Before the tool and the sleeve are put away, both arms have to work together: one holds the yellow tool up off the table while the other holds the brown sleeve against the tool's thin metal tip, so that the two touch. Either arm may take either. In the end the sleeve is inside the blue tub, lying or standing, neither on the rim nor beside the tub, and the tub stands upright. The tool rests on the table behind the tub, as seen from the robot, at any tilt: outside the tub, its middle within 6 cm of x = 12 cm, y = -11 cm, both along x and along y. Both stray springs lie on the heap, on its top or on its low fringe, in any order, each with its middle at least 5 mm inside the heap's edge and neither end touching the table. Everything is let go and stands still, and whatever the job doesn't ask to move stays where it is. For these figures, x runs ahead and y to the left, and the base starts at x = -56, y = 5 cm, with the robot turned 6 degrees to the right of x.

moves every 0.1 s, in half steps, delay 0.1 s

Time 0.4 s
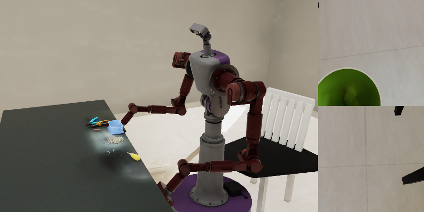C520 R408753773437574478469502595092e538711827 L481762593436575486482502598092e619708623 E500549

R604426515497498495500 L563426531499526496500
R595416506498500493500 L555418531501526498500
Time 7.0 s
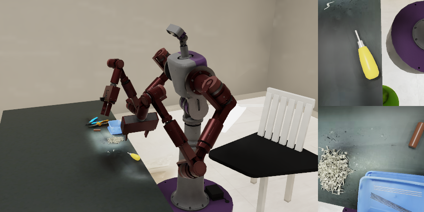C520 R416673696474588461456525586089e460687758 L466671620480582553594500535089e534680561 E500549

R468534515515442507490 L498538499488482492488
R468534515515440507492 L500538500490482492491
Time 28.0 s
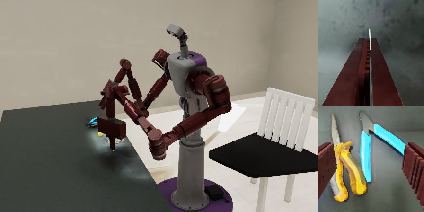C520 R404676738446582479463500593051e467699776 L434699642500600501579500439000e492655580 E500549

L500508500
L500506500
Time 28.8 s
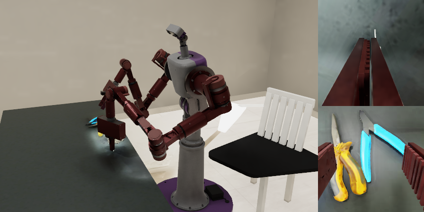C520 R404676738446582479463500593051e467699776 L434700642500600501579501438000e492656580 E500549

L500500500
hold
L494502504
L489502509
L487502508
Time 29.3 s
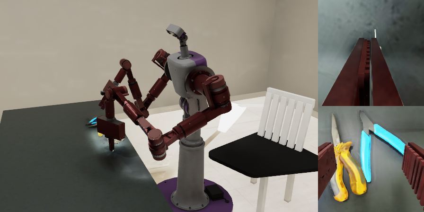C520 R404676738446582479463500593051e467699776 L433700642500600501579501439000e492655581 E500549

L494500506
L494500506
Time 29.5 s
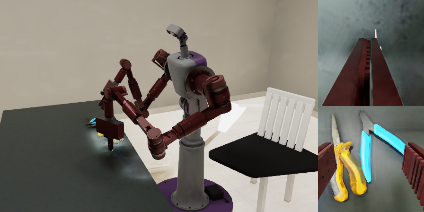C520 R404676738446582479463500593051e467699776 L432700643500600501579501439000e491655582 E500549

L492502506
L491502508
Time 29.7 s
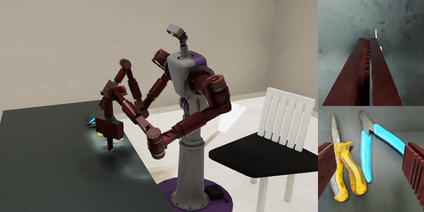C520 R404676738446582479463500593051e467699776 L431700643500600500579501439000e490655582 E500549

L491500508
L492500506
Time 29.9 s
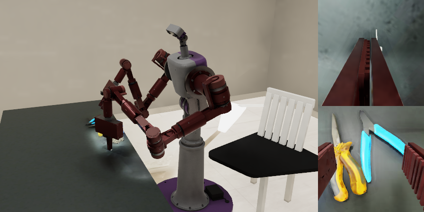C520 R404676738446582479463500593051e467699776 L430700644500600501579501439000e490654583 E500549

L495502503
L497494501
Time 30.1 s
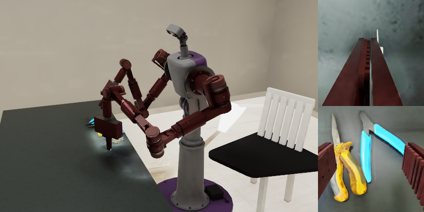C520 R404676738446582479463500593051e467699776 L429700645500600501579501439000e489654584 E500549

L500488500
L508486496500500500518
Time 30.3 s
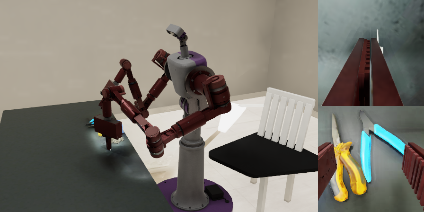C520 R404676738446582479463500593051e467699776 L429700645500600501579501439000e489654584 E500549

L513486492500500500518
L508492496500500500508
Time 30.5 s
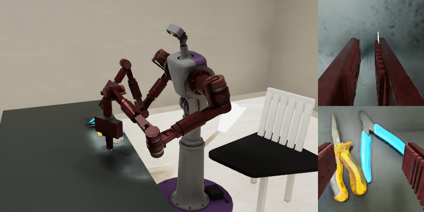C520 R404676738446582479463500593051e467699776 L430699645500600501579500438014e489654583 E500549

hold
hold
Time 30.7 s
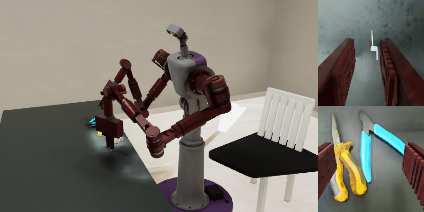C520 R404676738446582479463500593051e467699776 L431698644500600500579500438018e489654583 E500549

hold
L501502498
L501506498500496500500
L501508498
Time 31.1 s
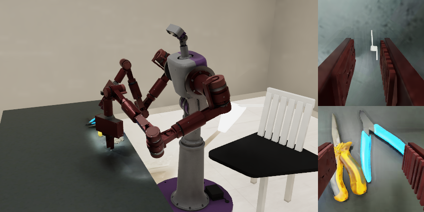C520 R404676738446582479463500593051e467699776 L431698644500600500579500439018e489654583 E500549

L501508496500496500500
L501508496
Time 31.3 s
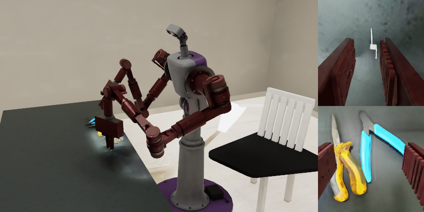C520 R404676738446582479463500593051e467699776 L431698644500600500580500440018e490654583 E500549

L501508496500496500500
L501508496
